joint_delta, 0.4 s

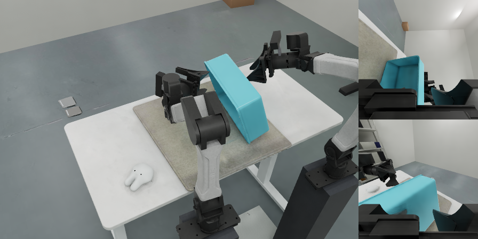R joints 3 81 59 -2 -40 -16, 397 -126 214, 65 69 -32, 73 -69 -1, 74. L joints -5 99 53 39 48 -84, 413 62 222, 60 -79 -8, 3 -8 100, 74. Camera -437 547 960, 66 -29 -69, -40 -91 0

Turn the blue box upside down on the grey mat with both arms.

R570522531510568535500 L503497493504501500500
